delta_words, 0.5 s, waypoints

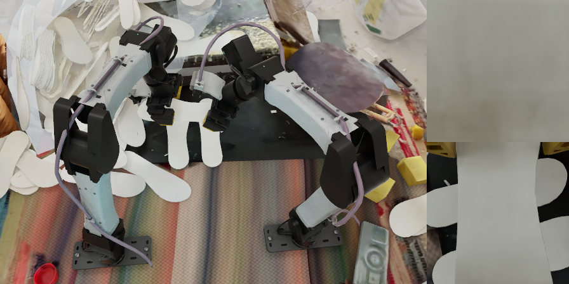R -12 685 509, -57 79 22, 20 -13 97, 85. L -118 729 538, 18 98 4, 17 -7 98, 75. Camera 893, -1 86 51, 100 1 0

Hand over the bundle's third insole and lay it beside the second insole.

R left 1 away 1 tipaway 0 close 1 L right 4 up 1 cw 1 close 6
